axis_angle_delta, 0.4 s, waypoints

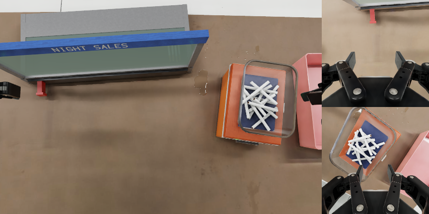R 570 -363 308, 3 19 -98, 45 -88 -15, 55. L 567 403 266, 4 1 -100, 1 -100 -1, 71. Camera 446 18 877, 15 -2 -99, 0 -100 2

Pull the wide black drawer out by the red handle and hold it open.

right position: 0.3 0.6 -1.9; rotation: 0.49 -0.18 0.85 15.0; gripper: 4.2
left position: 1.4 0.6 -7.0; rotation: 0.06 -0.97 0.24 9.5; gripper: 6.4
